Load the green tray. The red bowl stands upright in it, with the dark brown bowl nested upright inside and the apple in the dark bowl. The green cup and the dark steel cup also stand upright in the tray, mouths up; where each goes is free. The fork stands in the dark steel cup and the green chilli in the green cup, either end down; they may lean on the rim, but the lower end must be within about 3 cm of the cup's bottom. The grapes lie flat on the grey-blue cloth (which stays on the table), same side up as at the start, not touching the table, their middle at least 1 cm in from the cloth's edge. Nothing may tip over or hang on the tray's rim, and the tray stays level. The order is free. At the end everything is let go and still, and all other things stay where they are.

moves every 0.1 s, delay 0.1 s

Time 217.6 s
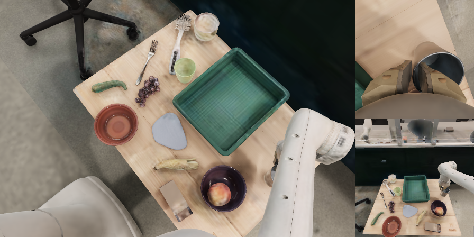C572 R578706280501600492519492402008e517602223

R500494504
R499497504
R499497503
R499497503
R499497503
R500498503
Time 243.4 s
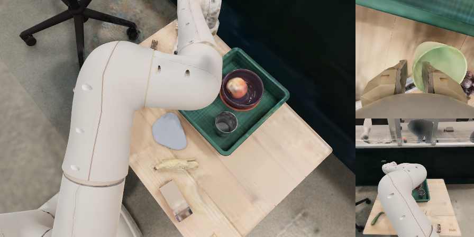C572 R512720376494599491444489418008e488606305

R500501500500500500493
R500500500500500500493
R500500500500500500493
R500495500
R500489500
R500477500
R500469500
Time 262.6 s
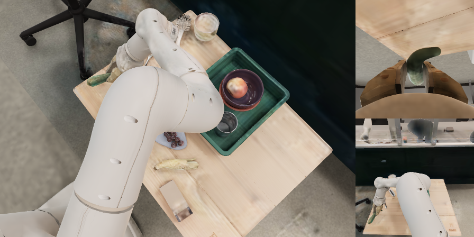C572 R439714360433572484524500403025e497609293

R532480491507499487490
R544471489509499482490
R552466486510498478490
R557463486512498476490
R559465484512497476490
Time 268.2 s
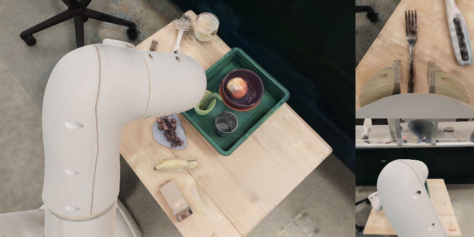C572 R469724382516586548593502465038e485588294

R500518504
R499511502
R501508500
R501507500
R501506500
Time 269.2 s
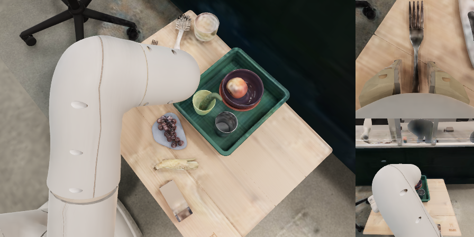C572 R469731383518586547593500464038e483594300

R501502498
R501503498
R501502498
R501502498
R501502498
R501502498
R501502498
R501502498
R501502498
R501504498499500500479
R501506498499500500480
R500505498499500501472
R499504497499500501481
R498503497500500500494
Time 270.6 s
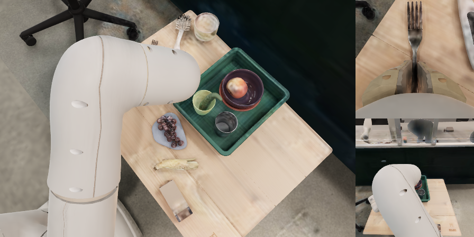C572 R470731384518586547593500464007e483594300

R498503497500500500494
R498496497499499501494
R498489497
R500474499
R501460502
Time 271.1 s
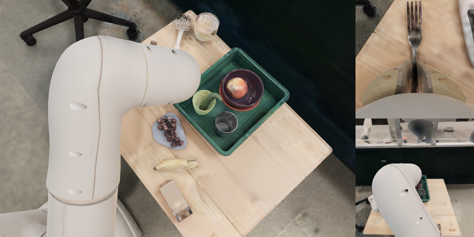C572 R469728382517587546593501465007e483591298

R500465503
R500475503
R500488501
R500493502
R500497501
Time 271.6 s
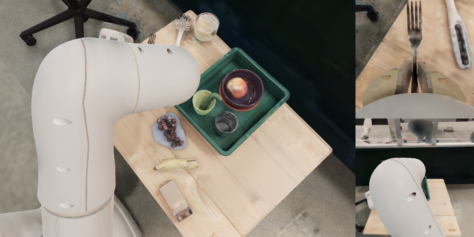C572 R469718382517587546594501465007e482584294

R500497501
R500497501
R500497501
R500497501
hold
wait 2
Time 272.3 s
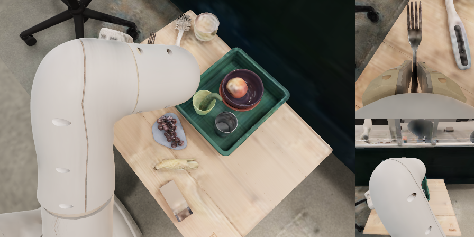C572 R469717383517587547594501465007e482583293

hold
R503497497499499498494
R506494494497498497494
R514487488494496494494
R521481483491494492494
R530473475487491490494
R536467470485489488494
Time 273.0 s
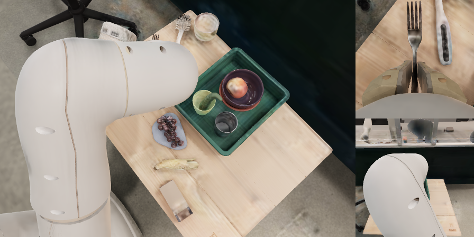C572 R476712376522590538596488474007e480578289

R540463468483488487494
R540463466482487488494
R540462467482487489494
R541461466481487489494
R541462466480488491494
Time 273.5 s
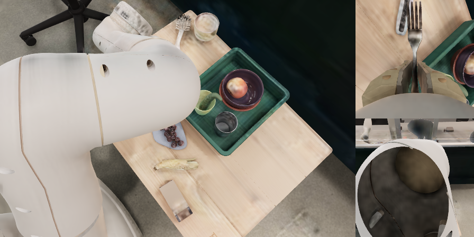C572 R498692356538592511591461512007e478566277

R540462466480488492494
R541462466479488492494
R542462465479488493494
R542467464478488494494e505497485
R544471461476488495494e505499489
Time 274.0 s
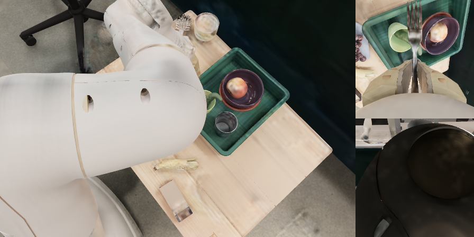C572 R519673337551585485578463551007e478562269

R546482459474488496494
R549491458473488496494
R545506460474489497494
R540517463476491498494
R529528472481494499494
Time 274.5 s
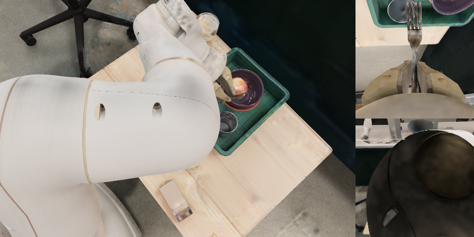C572 R542671317561569461561490579007e480565271

R521534479487496499494e501516528
R510540490493498500494e499517530
R502542497497499499494
R499544501
R498543500
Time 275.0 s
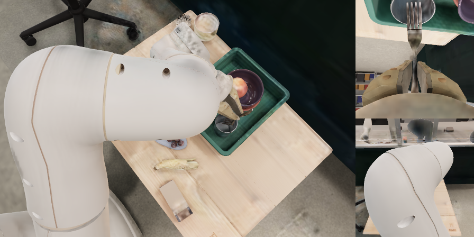C572 R547690312564563456558498581007e482573283

R498536500
R499530500
R500520500
R501513499
R501507500500501500530
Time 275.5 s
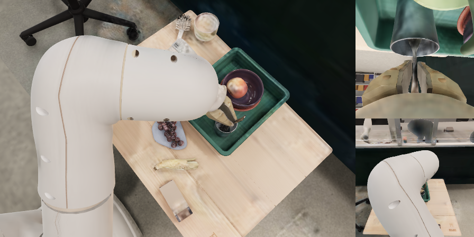C572 R546703312564563455558499582007e483581291

R501504500500501500530
R501501499500500500521
hold
hold
hold
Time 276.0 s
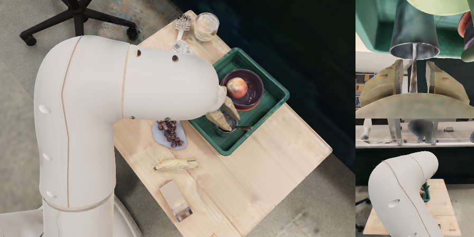C572 R546704312564563455558499581035e483582291

hold
R497497503
R494493505
R486483510
R480476514
R468471520500500500530
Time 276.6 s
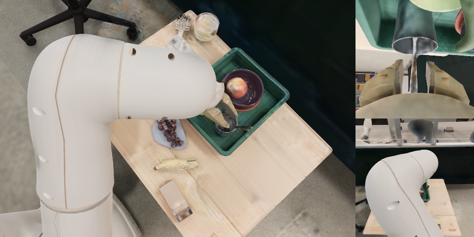C572 R542698315564563455559499581035e480579291

R458469522500500500530
R452472524500499500540
R450475522500499500540e471482508
R456480519501499501540e471484509
R465482516500499500538
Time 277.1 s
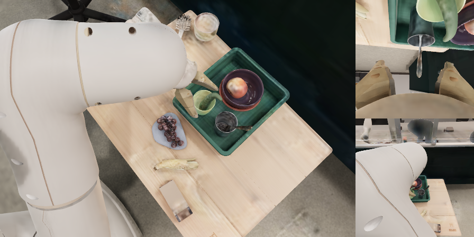C572 R519685326563563455558499581108e471571293

R478487509500500500533
R485493507500500500518
R493496503500500500506e487495505
R497499502e489496504
hold
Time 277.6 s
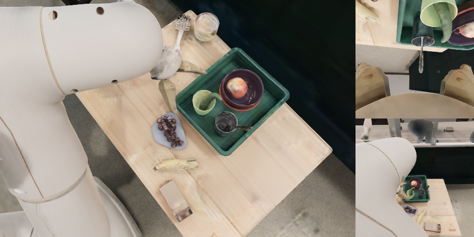C572 R512681328564563455558499581140e465568294

hold
hold
hold
hold
hold
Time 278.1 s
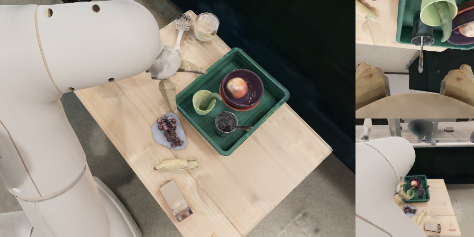C572 R513681328564563455558499581140e464568295

hold
hold
hold
hold
hold
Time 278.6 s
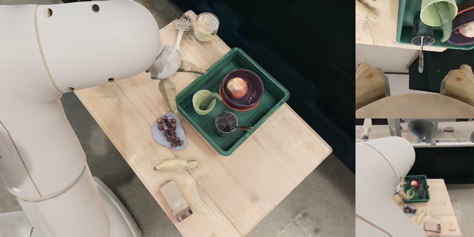C572 R513681328563563455558499581140e464568295

hold
hold
hold
hold
hold
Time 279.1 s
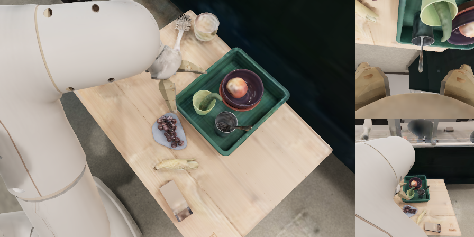C572 R513681328563563455558499581140e464568295

done
